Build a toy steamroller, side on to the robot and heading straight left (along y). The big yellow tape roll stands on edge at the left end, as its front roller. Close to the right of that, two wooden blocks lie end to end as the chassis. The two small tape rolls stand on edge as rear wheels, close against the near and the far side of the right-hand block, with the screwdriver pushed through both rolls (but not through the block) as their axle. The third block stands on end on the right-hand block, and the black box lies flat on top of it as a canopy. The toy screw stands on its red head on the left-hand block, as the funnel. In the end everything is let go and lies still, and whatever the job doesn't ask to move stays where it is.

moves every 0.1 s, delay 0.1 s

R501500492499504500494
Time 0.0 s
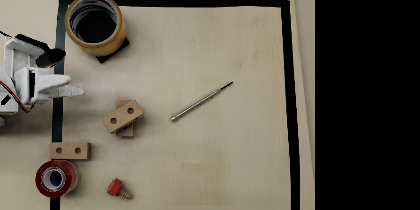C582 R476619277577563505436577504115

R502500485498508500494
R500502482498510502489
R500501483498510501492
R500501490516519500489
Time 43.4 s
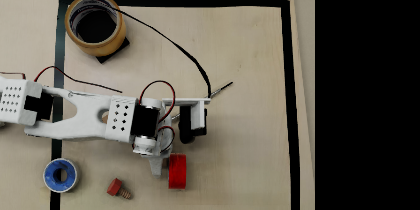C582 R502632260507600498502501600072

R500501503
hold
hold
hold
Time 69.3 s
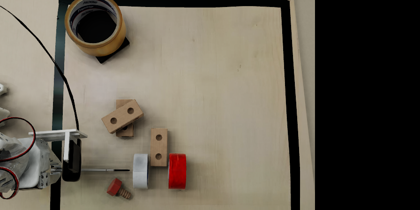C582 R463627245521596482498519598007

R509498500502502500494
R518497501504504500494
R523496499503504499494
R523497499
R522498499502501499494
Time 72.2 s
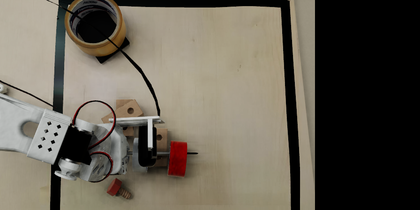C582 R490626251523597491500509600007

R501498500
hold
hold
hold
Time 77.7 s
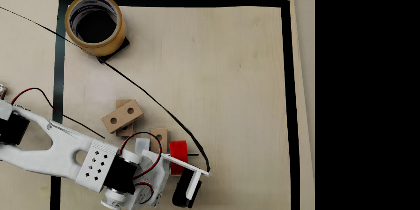C582 R504629241528595488539500592000

hold
hold
R501498500
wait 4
R494493496500502501500
R487487491501505502500
R485471504501500503514
R485461518502495504508
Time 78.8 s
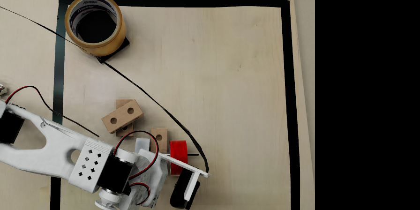C582 R502624242527596488540500592001

R485463523500490503510
R485470525499484503500
R487481520498482503510
R490491516497482503508
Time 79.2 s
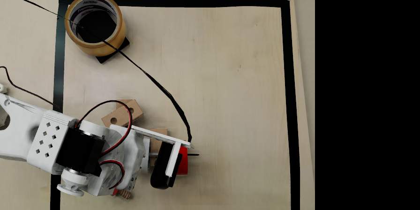C582 R495609250524597491528502596013

R491495514497482502512
R491497513497482503508
R491499513498481504512
R492500513498482504508
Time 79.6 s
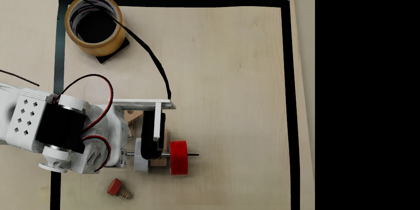C582 R492607256523597493503506600026

R491503512498482505512
R491504512498482505508
R491507512499483506507
R492508512499483507500
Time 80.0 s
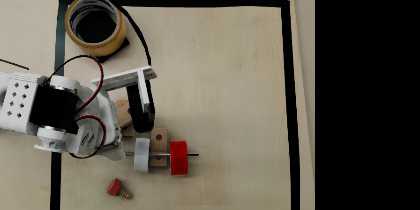C582 R489608261518598496478508597039

R492510511499483508500
R493509510500484507500
R495507506500490505500
R497507503500494503500
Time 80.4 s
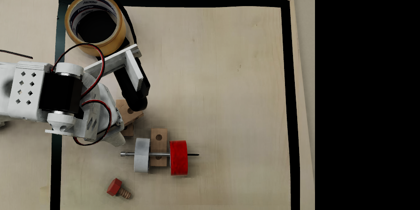C582 R486611265510600498458506590041

R498509502500495503500
R498509503500495503500
R499509502500495502500
R500509502500495502500
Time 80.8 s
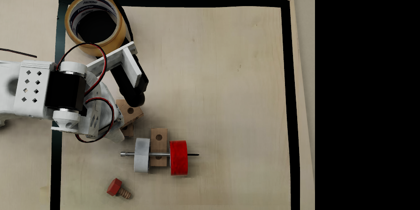C582 R485613266506600499453504588041

R499509502500496503500
R499508502500496503500
R499505501500497502500
R499503501
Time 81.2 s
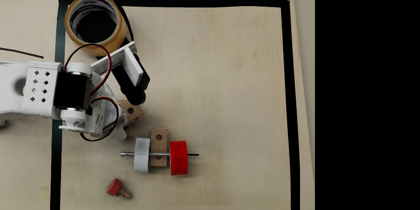C582 R485616266504600499450503587041

R499502501
R499502500
R499502500
R499502501
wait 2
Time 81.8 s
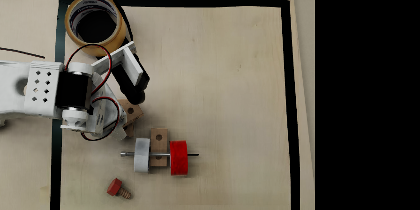C582 R485616267503600499449502586041

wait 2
R500511500
R499522500
R498523500
R498518500
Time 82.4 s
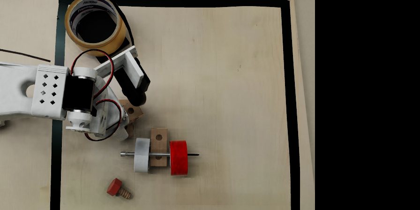C582 R485622267503600499449503586041

R500511496500502501493
R501505492500504501493
R502502494500503500495
R502500496
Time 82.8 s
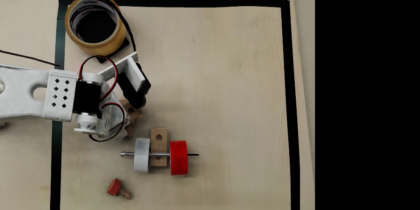C582 R484627267500600499449501586035

R501499497500501499465
R501499497500501499466
R502499497500502499476
R502499497500502499475
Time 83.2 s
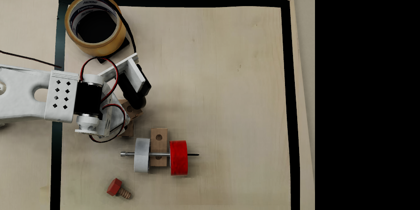C582 R484627266500600499449501586026

R501499498500501500475
R501491499
R502484499500501498490
R501483499
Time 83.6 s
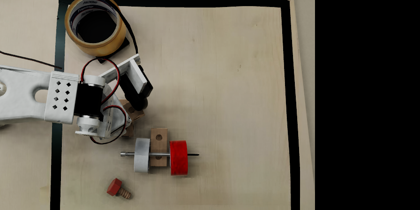C582 R485625266501600499449501586026

R501483499
R501490500
R501495500
R500498499
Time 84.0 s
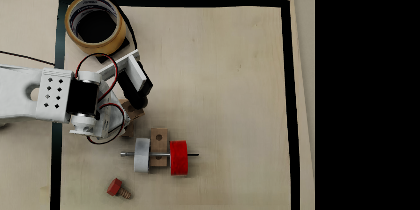C582 R485621266502600499449501586026

R500498500
R500498500
R500498500
hold
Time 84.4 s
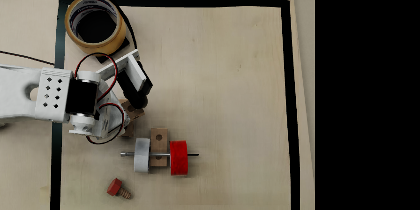C582 R485621266502600499450502586026

hold
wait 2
R504497502500491500490
R508496505500483500490
R510498506500481500490
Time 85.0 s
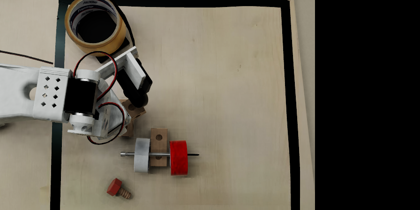C582 R487619266503600499444503583026

R510499505500481501490
R510500505500481500490
R510501505500480500490
R510503506500480501490
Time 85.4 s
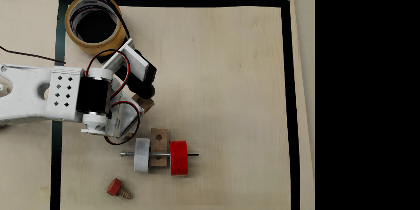C582 R491618266504600499425504566026

R510504506500481500490
R510506506499481500490
R510507506499481500490
R510510506499481501490
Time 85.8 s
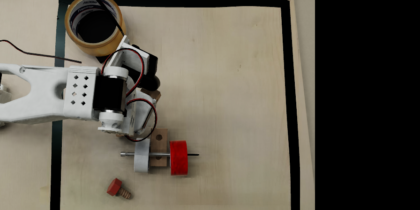C582 R495619267505600499410505543026

R510510506499481500490
R509512506499481500490
R510513506499480500490
R509516505499483501490
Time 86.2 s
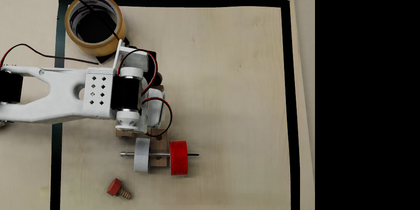C582 R499623268505600499402505518026

R508515504500487501490
R505514504500489501490
R503508503500493500490
R501507501500497501490
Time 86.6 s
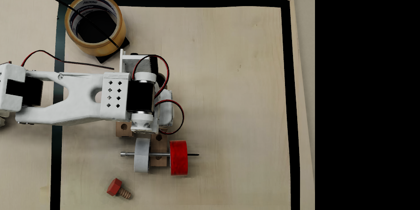C582 R502628268504600499400504502026

R501508499
R501508498500500501490
R502507497
R502508497
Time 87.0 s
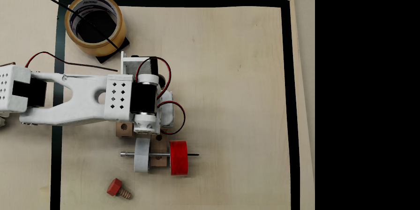C582 R502630268503600499400503501026

R502507496500501500490
R501505497
R500503499
hold
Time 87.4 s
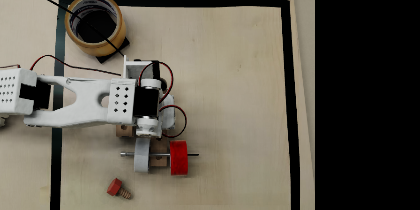C582 R502632267503600499400503501026

R499503500
R500502500
R500502500
R499502500
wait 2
R499501500500500501514
R498500500500499501514
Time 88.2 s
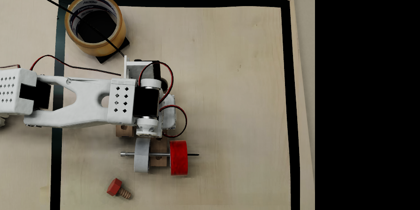C582 R503632267504600499400504501026

R496500500500500501512
R494501500
R496500501
R498501500
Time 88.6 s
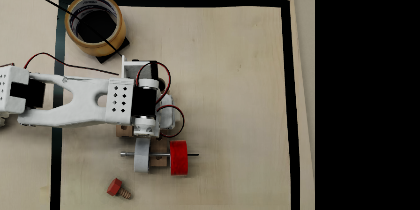C582 R501632267503600499400503501038

hold
hold
R499491500500500499500
R499482500500499498500
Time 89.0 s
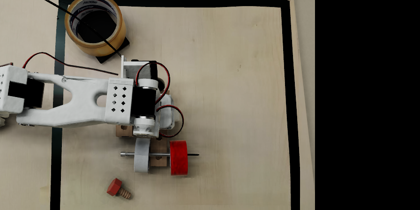C582 R501632267503600499400503501038

R498479501500500498500
R497481501500501498500
R491473504500500497500
R484467508500498497500
